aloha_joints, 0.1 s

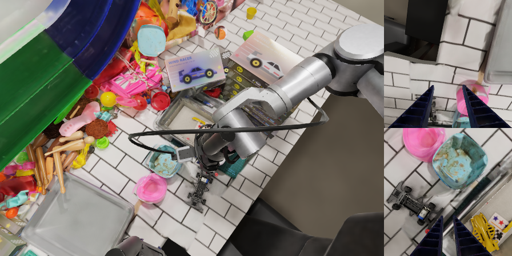R joints -75 -53 81 -107 -67 56 -67, 375 -71 105, 20 30 -93, 81 -58 -1, 19. L joints -50 67 -52 -117 71 84 -80, 314 219 126, 0 2 -100, 94 33 1, 51. Camera 310 38 771, 22 -26 -94, -76 -66 1
[-0.868, 1.164, -0.906, -2.047, 1.240, 1.462, -1.391, 0.49, -1.304, -0.923, 1.408, -1.864, -1.172, 0.974, -1.173, 0.19]

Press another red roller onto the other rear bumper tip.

[-0.868, 1.164, -0.906, -2.047, 1.240, 1.462, -1.391, 0.50, -1.309, -0.977, 1.396, -1.768, -1.298, 0.925, -1.425, 0.18]
